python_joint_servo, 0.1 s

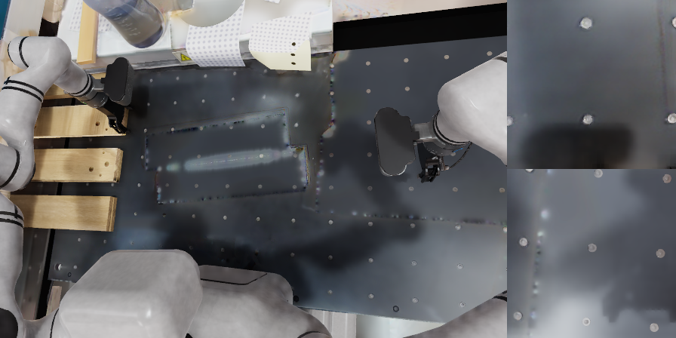R joints 30 66 -101 -92 -104 -100 113, 303 -341 67, 0 0 -100, 99 11 0, 62. L joints -66 -82 125 24 109 82 -92, 437 380 17, 0 16 -99, -100 0 0, 62. Camera 150 -192 751, 18 26 -95, 5 -96 -26
right.servo_j([0.532, 1.149, -1.765, -1.603, -1.819, -1.744, 1.978])
right.gripper.move(0.062)
left.servo_j([-1.152, -1.435, 2.190, 0.421, 1.905, 1.440, -1.598])
left.gripper.move(0.062)

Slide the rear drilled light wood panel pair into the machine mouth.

left.servo_j([-1.154, -1.413, 2.191, 0.487, 1.910, 1.474, -1.654])
